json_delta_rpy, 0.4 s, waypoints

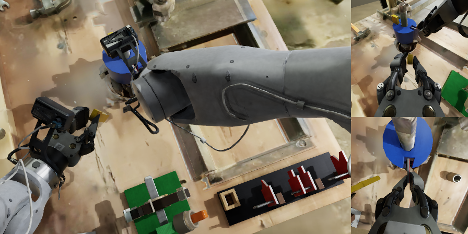R 549 21 109, 51 14 -85, 26 -96 0, 5. L 487 146 133, 66 -65 -38, -71 -71 0, 13. Camera 223 42 798, 30 -9 -95, -29 -96 0

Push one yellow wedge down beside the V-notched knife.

{"right": {"position": {"x": -0.5, "y": 2.2, "z": -0.2}, "rotation": {"roll": 0.3, "pitch": 0.0, "yaw": -0.1}, "grip": 0.00}, "left": {"position": {"x": -0.2, "y": 0.1, "z": -0.1}, "grip": 0.00}}
